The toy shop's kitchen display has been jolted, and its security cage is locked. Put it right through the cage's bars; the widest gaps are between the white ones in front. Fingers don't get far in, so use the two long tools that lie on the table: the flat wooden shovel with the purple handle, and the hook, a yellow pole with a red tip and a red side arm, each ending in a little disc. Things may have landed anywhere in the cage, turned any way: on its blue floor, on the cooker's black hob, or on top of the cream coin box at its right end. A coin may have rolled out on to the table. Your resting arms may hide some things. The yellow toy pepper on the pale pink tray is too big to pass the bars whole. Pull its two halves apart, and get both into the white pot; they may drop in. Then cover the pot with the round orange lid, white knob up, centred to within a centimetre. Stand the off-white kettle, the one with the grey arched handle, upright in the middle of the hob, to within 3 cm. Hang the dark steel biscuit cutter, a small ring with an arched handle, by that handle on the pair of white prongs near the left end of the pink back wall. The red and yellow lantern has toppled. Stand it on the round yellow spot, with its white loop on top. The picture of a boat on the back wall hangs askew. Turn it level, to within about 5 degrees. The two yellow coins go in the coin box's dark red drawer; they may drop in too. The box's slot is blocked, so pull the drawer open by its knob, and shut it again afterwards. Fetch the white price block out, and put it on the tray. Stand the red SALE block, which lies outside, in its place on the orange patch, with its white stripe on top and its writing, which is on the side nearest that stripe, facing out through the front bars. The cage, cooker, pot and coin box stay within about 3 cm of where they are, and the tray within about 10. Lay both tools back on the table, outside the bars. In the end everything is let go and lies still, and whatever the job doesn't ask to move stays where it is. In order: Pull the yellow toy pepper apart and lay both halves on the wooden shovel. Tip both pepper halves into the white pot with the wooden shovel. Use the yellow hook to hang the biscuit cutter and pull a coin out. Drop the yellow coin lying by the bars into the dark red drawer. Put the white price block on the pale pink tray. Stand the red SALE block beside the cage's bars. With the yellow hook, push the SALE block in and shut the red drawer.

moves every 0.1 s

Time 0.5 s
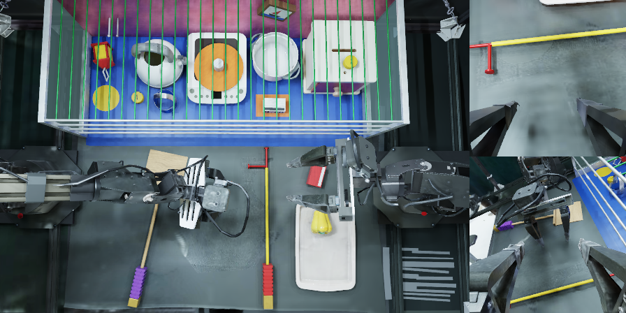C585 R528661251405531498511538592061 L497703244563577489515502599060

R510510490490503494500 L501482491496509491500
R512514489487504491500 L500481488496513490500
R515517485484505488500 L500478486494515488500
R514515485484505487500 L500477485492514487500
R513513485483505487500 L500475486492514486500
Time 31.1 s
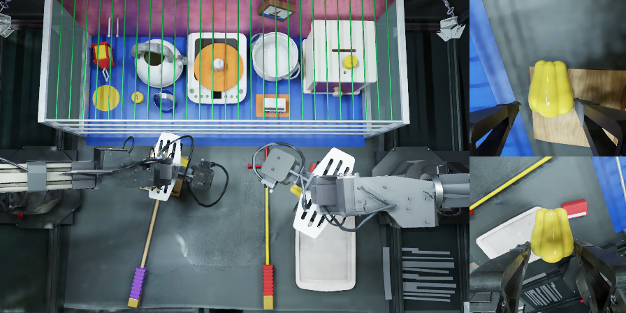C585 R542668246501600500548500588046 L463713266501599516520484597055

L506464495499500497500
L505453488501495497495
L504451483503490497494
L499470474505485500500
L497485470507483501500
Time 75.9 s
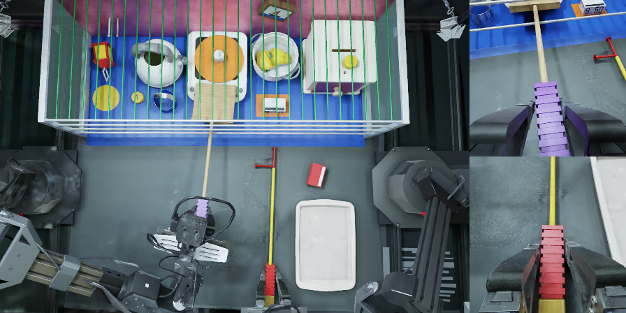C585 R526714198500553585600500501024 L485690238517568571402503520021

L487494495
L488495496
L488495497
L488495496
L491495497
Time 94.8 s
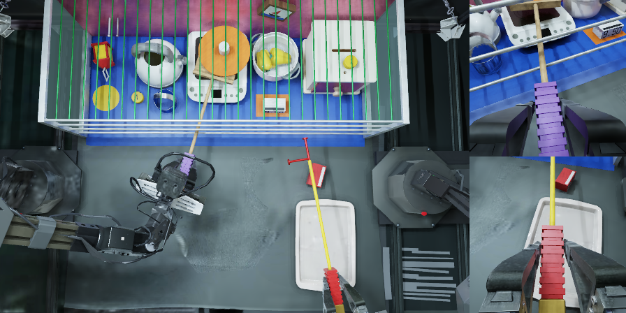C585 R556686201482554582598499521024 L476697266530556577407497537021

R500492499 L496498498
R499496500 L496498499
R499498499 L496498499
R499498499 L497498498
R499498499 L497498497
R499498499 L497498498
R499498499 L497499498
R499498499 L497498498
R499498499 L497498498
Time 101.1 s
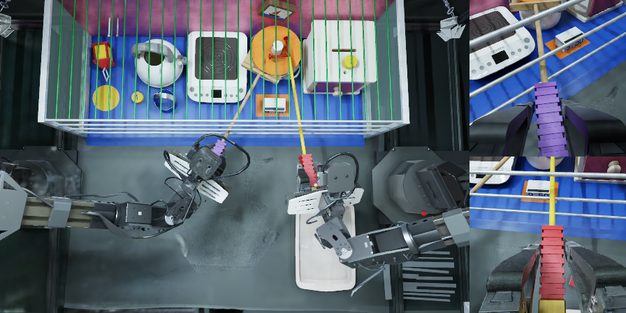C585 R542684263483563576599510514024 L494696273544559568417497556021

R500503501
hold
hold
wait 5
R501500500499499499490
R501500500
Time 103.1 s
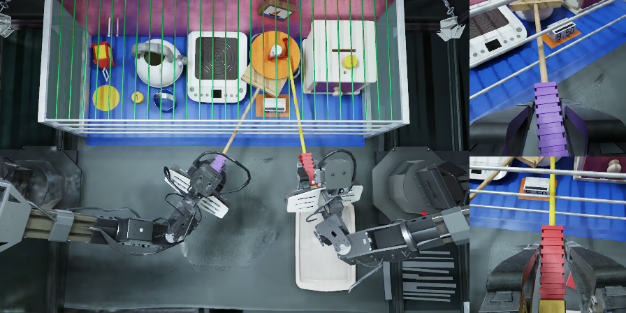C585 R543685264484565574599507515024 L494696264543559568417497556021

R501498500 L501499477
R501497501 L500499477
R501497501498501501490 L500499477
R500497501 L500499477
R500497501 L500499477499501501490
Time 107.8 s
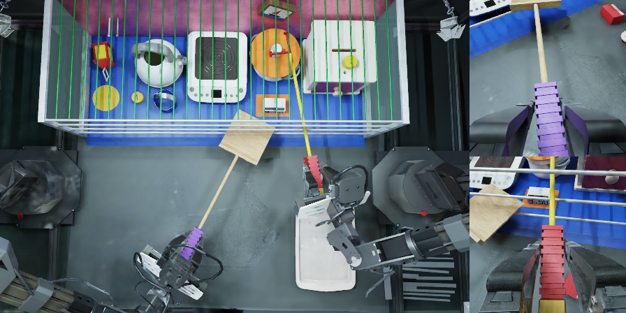C585 R545686263475552582597511522024 L481694222543561567416498555021

R479505501508499498490 L485503462499497502490
R480504502508499498490 L486502465500497502490
R480504504508500498490 L485502464500497501490
R479504504508499498490 L485502463499497501490
R481503503508499498490 L486502466499497501490
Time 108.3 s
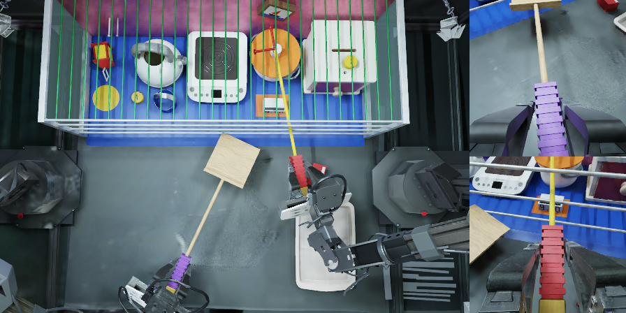C585 R537688264476543587597505525024 L474693207540562568414499552021

R480503506508499498490 L485505470500492501490
R477503508509499498490 L483508473501487501490
R483500515506499498490 L482510478502483501490
R491495519 L482511482502482501490
R496495514500500500490 L484512488503481502490
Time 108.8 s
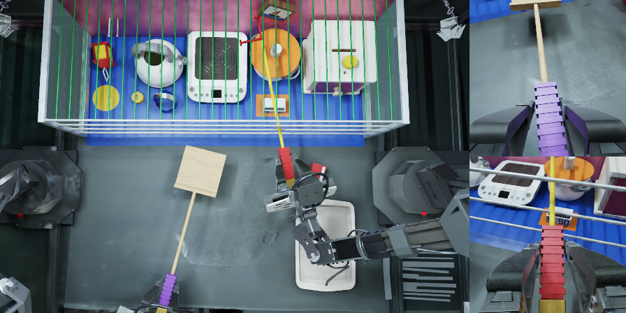C585 R531689269476537590597500526024 L467695197525561575405499532021

R498497507 L486512492502480501490
R499498502 L486512496502479501490
R500498500 L486512500502479501490
R500498500 L481515503503482502490
R500498500 L476519506503484503490
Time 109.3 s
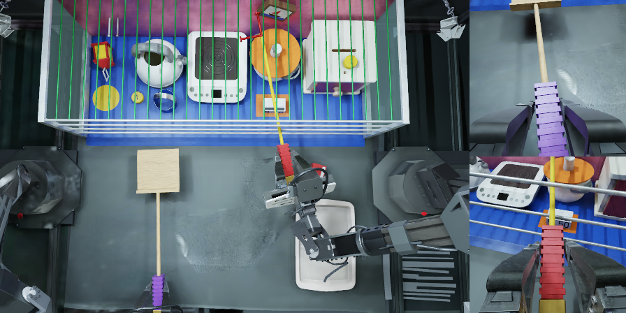C585 R531689270476537590597500525024 L459699196503559581400499504021

R499498500 L469522504501490502490
L465523503500495502490
R500498500 L466520500
L476511497
L483510499
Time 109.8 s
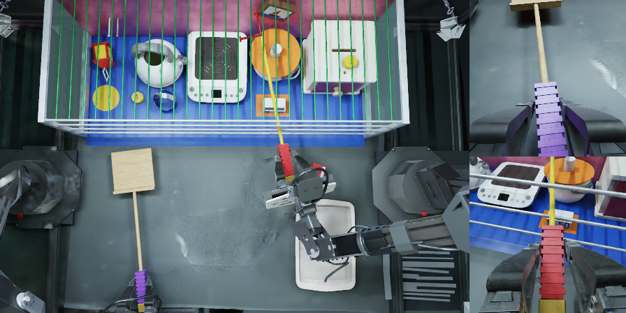C585 R531688270476537590597501526024 L448707196498558581400498498021

L487512501500499501490
L489514502
L489513501501499502490
L491510501
L493510501
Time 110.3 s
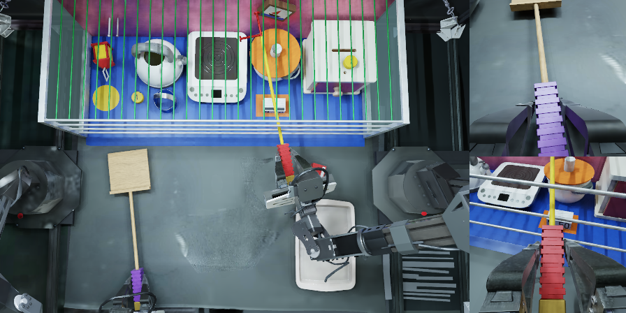C585 R531688270476537590597501526024 L445710196498559581400499498021

L495513502
L495515502
L495514502
L497508503
L498504503500499502490
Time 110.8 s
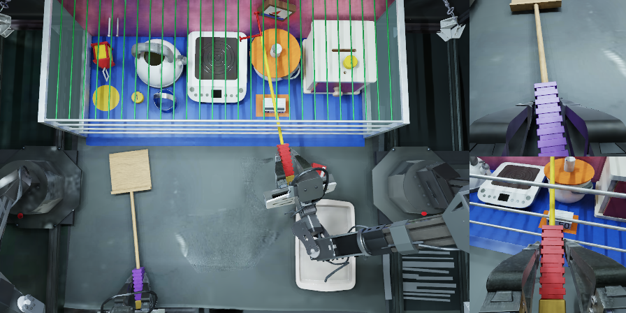C585 R531688270476537590597501526024 L445712196497559581400499498021

L498503503
L498503503
L498503502
L498502502
L498503502
L498503502
L497502503
L497502503
L498502502
L498502502
L498502502
L498502502
L498502502
L498502502
L498502502
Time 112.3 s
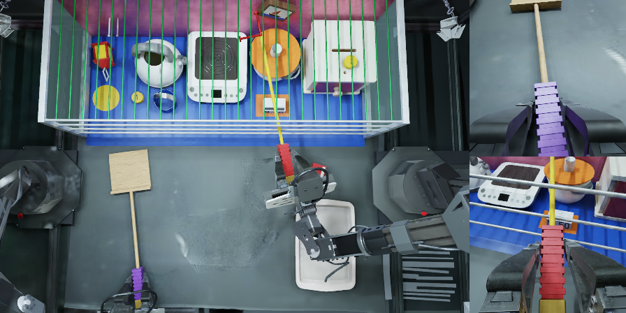C585 R531688270476537590597501526024 L445713196497559581400498497021

L499501502
hold
hold
hold
hold
L500502502
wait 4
L500501500501500500533
L500501500501500500533
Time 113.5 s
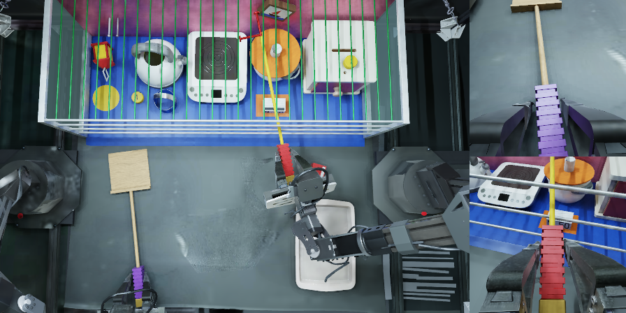C585 R531688270476537590597501526024 L444713197496559581400498497036

L500501501501499500527
L501501499500500500507
hold
L501502499
L501502499
R500498506 L501488499
R499495512499500500490 L503474497499500499500
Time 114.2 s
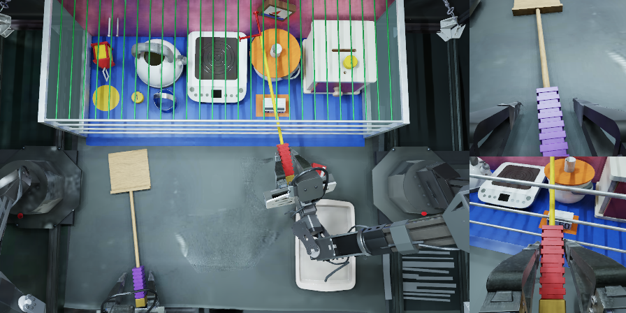C585 R531688271475537590596500526024 L444711197495557582400496497053

R500494513497500500490 L500462499
R500495511496501500490 L497456502
R501497505496501500490 L492459506
R502499501496500500490 L489465509499501499500
R502499500496500500490 L489473508
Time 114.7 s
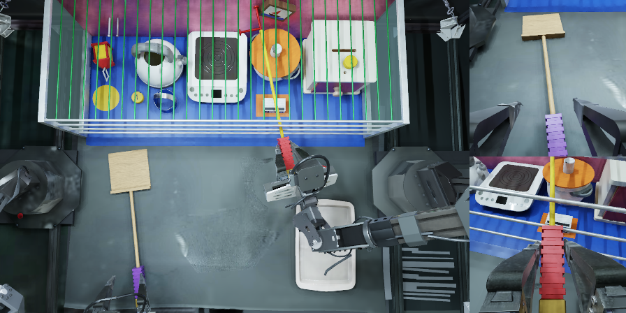C585 R531686274476541588597501526024 L442697200495558581400497496053

R502499500496500500490 L490478507
R503500500497501499490 L490482505
R503500501497501500490 L491484504
R502499501 L492486502
R502500501 L493488502
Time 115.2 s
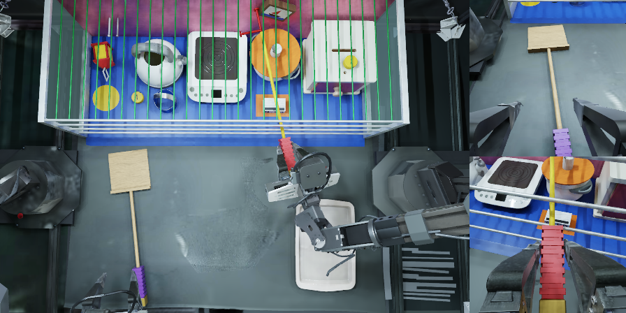C585 R532686273476545586597502526023 L439691203495558581400498495053

R502501501 L495491500
R504500500497500499490 L497495499
R505500500495500499490 L498497499
R507499500495501499490 L498497499
R508499501495501499490 L498497499
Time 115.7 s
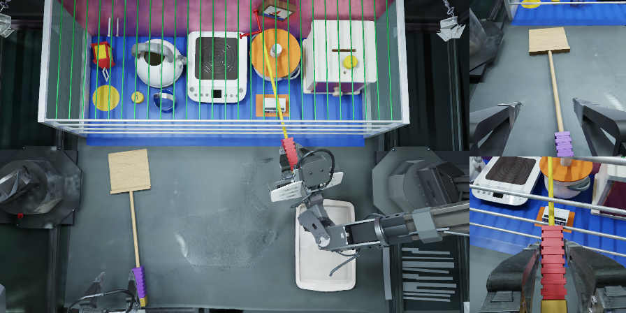C585 R533685273477549584597502526023 L439690203495558582400497495053

R505500501497501500490 L499497498
R502500501 L499497498
L499497498
L499497498
L498497498
L498497498
L499497498
L499497498
L498497498
L499497498
L499497498
L499497498
L498497498
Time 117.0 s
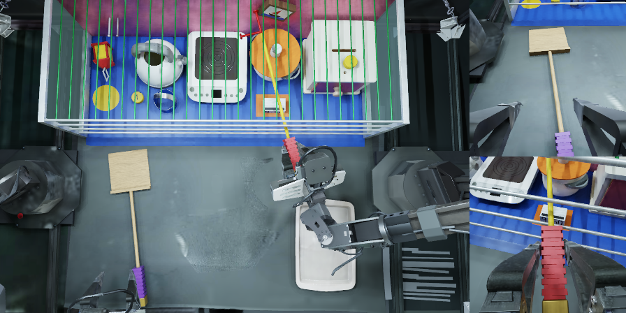C585 R534685273477550583597502525023 L439690203495558582400497496053

L499497498
L498498498
L499498497
L499498497
L498498498
L499498497
R503501500499500500490 L499498498
R505501500498500499490 L499498498
R506500500 L499498498
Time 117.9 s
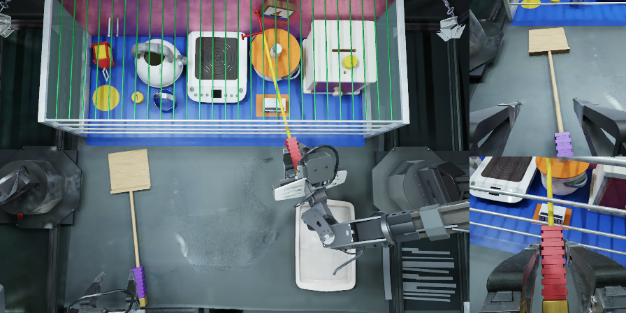C585 R535685273477551583597503525023 L439689203495558581400498496053

R506500500 L499498498
R506500500499499499490 L499498498
R506500499 L498499498
R506500499498499499490
R506500499
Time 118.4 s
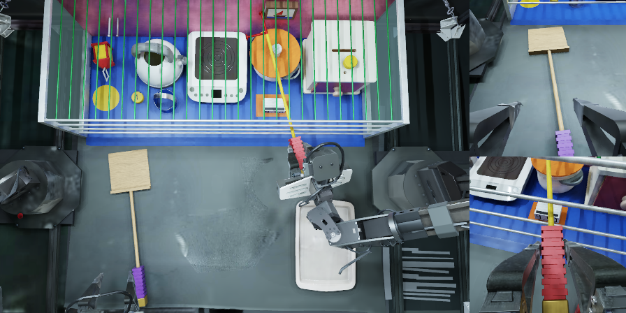C585 R538685273477553582597503525023 L438689203496558581400498497053

R506500499498499499490
R506500499
R503499499
R500500500
R500500500
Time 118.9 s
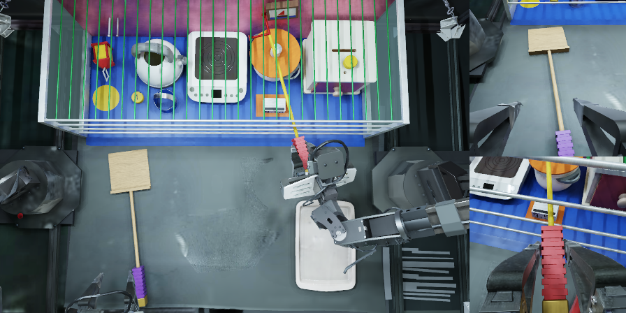C585 R539685273477555581597503525023 L438689203496558581400498497053

hold
hold
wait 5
R495502490501500499490
R492506481
R500505480502501500490
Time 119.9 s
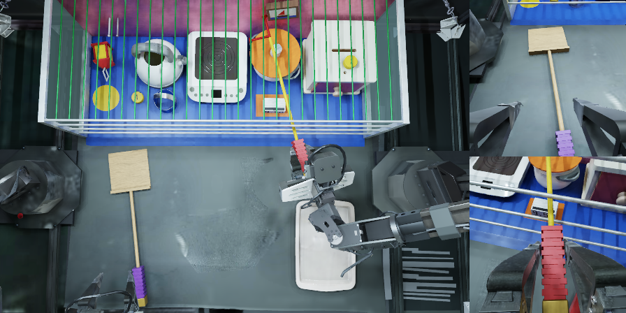C585 R539686271479554582597501524023 L438689203496558581400498497053

R510503483503501502490
R521502490503501502490
R529503495503501501490
R533502498503501501490
R533502498503501501490
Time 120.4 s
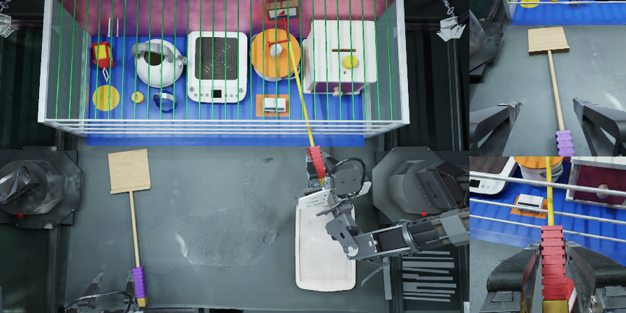C585 R549687269480550584598502522023 L438689203496558581400498497053

R530502500503501501490
R527502503503501501490
R517501510
R508500514500500500490
R503499512
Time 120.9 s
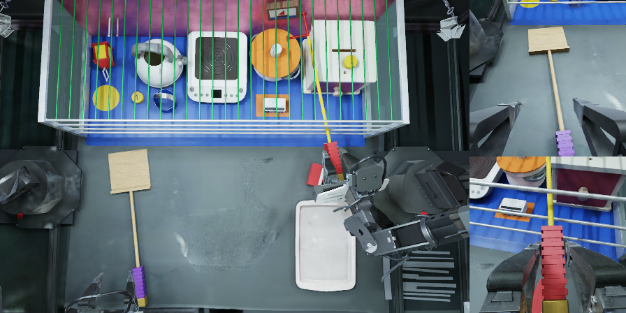C585 R558686272480548586598503521023 L438689203496558581400498497053

R500499509499500499490
R498500506499500499490
R495499502497500499490
R494498500496500500490
R492498498496500500490
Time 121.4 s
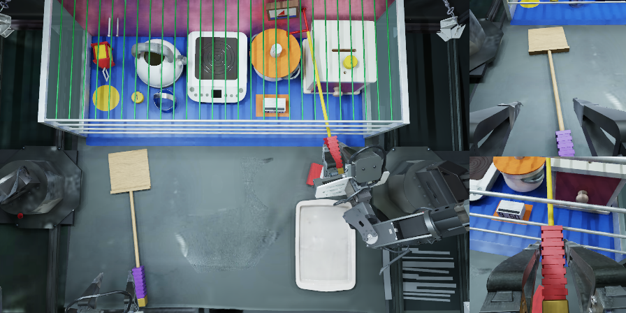C585 R557686274481551584598502521023 L438689203496558581400498497053

R492499497496500500490
R491498497496500500490
R491497497496500500490
R494499498
R497501499
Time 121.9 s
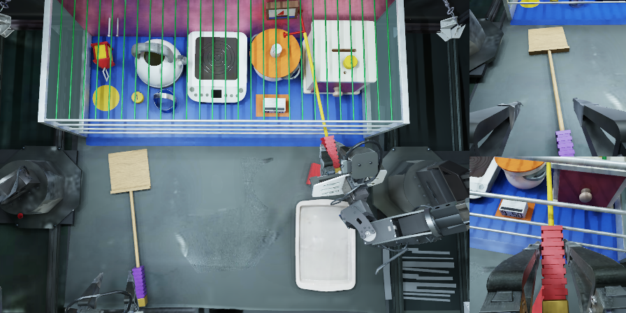C585 R556685274482554582598502520023 L438689203496558581400498497053

R498501499
R498501499
R498501499
R498501498
R498501499
R498500499
R498500499
R498501499
R498501499
hold
R498500499
R498500499
R498500499
hold
R498500499
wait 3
R496500498
R495499497
R495498497499499500490
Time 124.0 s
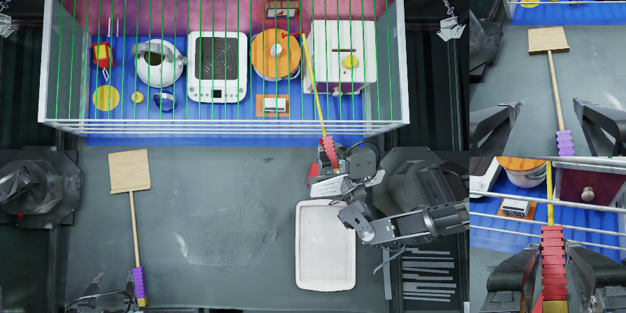C585 R554685274482555582598503520023 L438689203496558581400498497053

R496499498
R499500499
R501500500
hold
hold
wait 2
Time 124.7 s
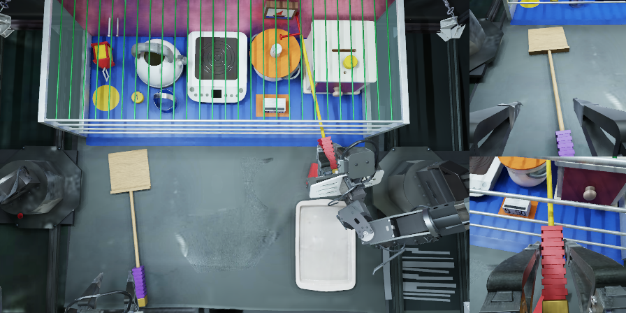C585 R554685273482556581598503520023 L438689203496558581400498497053

hold
hold
hold
hold
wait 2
R503502492501500499490
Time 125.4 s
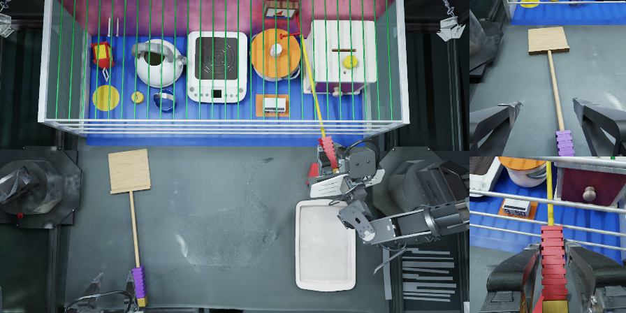C585 R554685273481556581598503520023 L438689203496558581400498497053

R505503485502500498490
R501503473
R496502467501501500490
R489501462
R486501459
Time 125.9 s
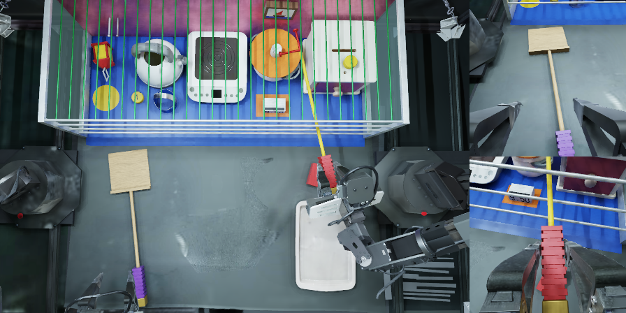C585 R553686262482554582598501521023 L438689203496558581400498497053

R488501468
R483501470
R478500471500501502490
R469499474
R464499479499501502490
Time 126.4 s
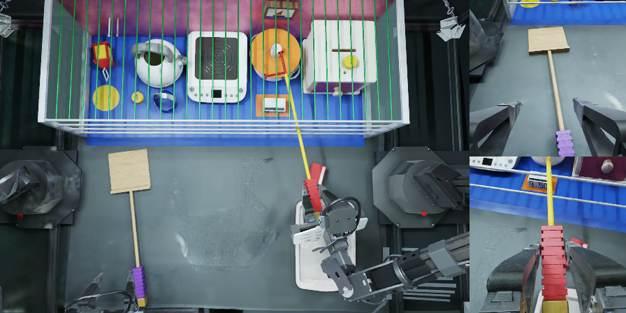C585 R544686249481553582598501522023 L438689203496558581400498497053

R459498485498501503490
R457498490497502503490
R469498495498502503490
R470497495498501503490
R470497494498500502490
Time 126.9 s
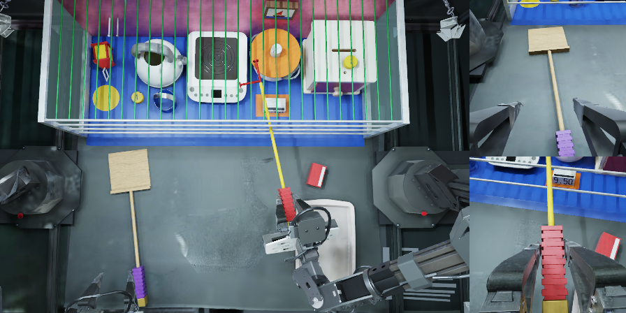C585 R530686245480554582598504521023 L438689203496558581400498497053

R470497495498501503490
R474498496498501503490
R477498496498501502490
R480498497
R483498497
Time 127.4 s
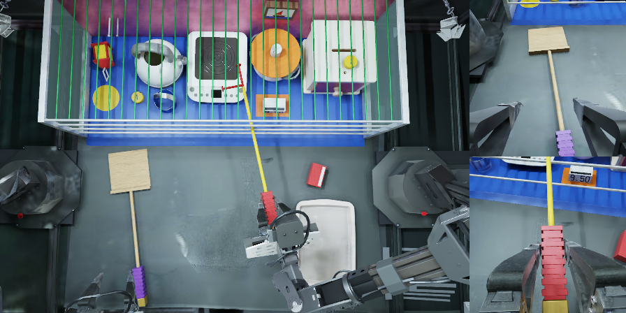C585 R521687243480555581598505521023 L438689203496558581400498497053

R486498498499501502490
R487497498499501503490
R487496498498500503490
R491496500
R494493501498501503490
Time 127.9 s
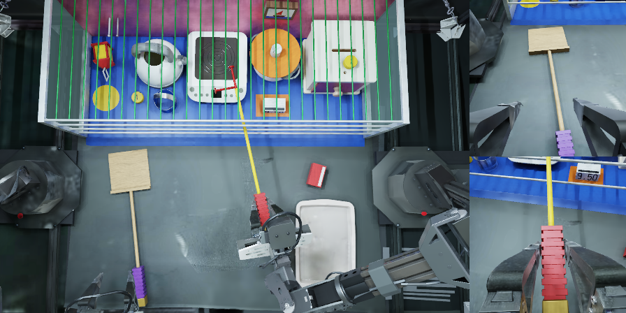C585 R517687242479555581598506521023 L438689203496558581400498497053

R497492502499501503490
R497492501
R498492501
R498493501
R498493501
R498493501
R498493501
R498493501
R498493501
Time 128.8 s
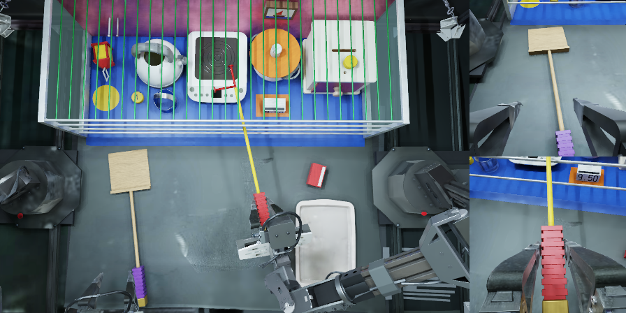C585 R517686243478555581597507521023 L438689203496558581400498497053

R498494500
R498496500
R499497500
R499497500
R499497500
R499497500
R499497500
R499498500
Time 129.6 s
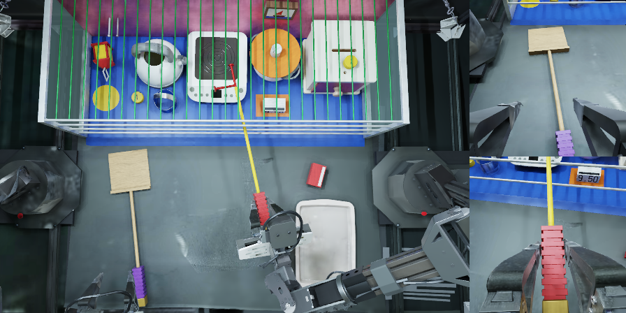C585 R517685243478555580597508521023 L438689203496558581400498497053

hold
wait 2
R485501497
R470501493
R474505495
R472506495499500499490
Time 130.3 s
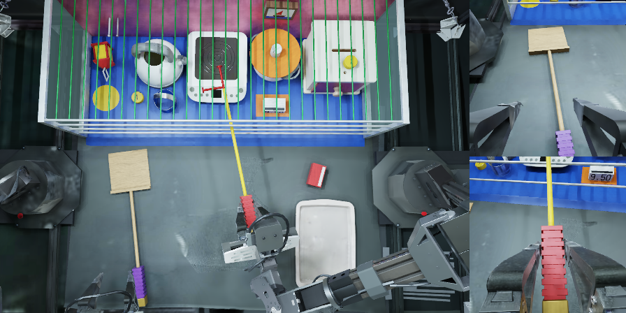C585 R508684241477556580597512520023 L438689203496558581400498497053

R467504494
R475504497
R474503498498500499490
R468501498496499500490
R475502498497499499490
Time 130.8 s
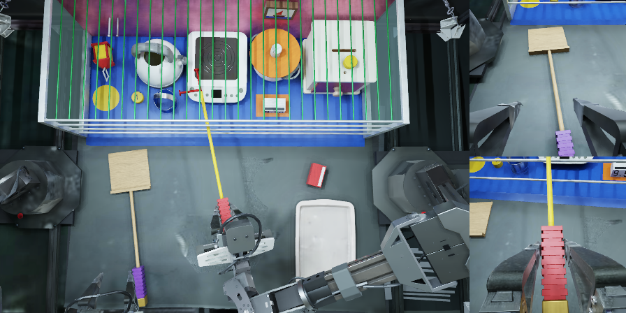C585 R496682240476559578597514519023 L438689203496558581400498497053

R473501501495500499490
R467498500494499500490
R473498501495500500490
R472498503494500500490
R469497502493499499490
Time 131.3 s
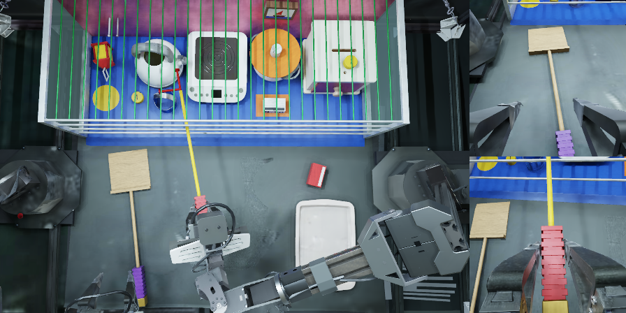C585 R483679241476565572597517518023 L438689203496558581400498497053

R473498502494499500490
R477499506495500500490
R479501506495499500490
R480502507495499499490
R486502504497499499490
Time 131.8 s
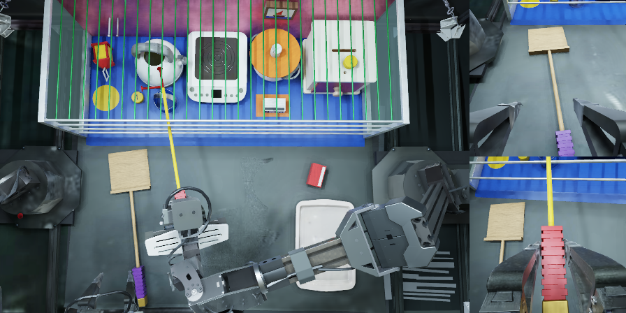C585 R474677244475570567597519516023 L438689203496558581400498497053

R491505505
R495508505
R496508505499498499490
R497508506
R498509507
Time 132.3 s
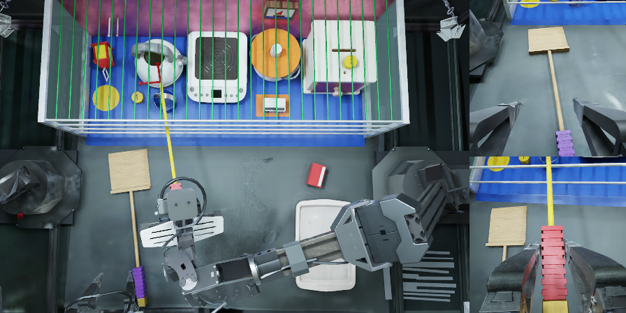C585 R472678247476570567597519515023 L438689203496558581400498497053

R498508506
R499504503499498499490
R500501500
hold
R500499497
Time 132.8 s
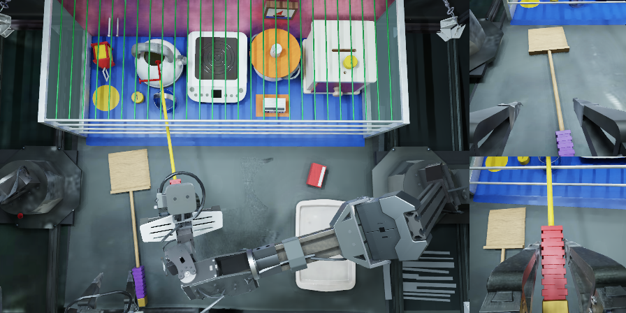C585 R472679249476571566597519515023 L438689203496558581400498497053

R500499497
hold
R499499498
R500499499
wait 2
R500498499
R500498499
R500497499
R500498499
R500497499
R500498499
R500498499
R500497499
R499497499
R498499506500500502490
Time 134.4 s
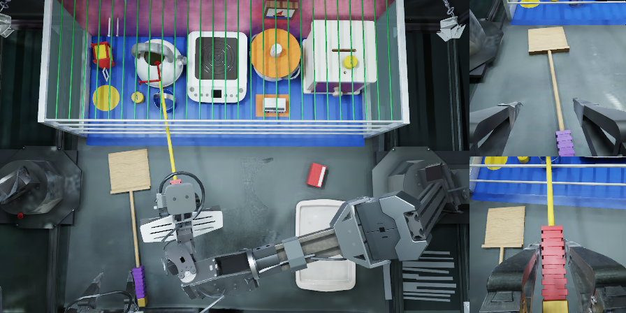C585 R472680249476571566597518516023 L438689203496558581400498497053

R496501512501500503490
R494505518502500503490
R493505522502501503490
R493504522502501503490
R493504521502501503490
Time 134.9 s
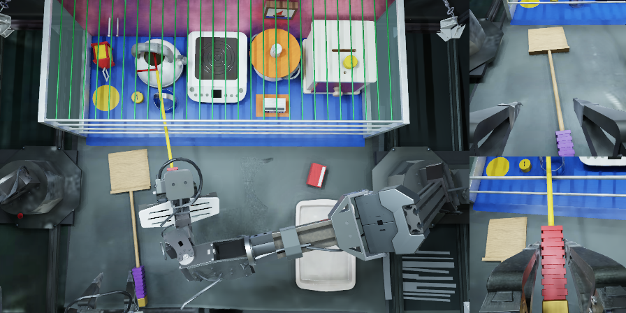C585 R469683256474569568597521516023 L438689203496558581400498497053

R494505516504501503490
R496506511505500502490
R498508502507499501490
R499510496507499500490
R499511493509499501490
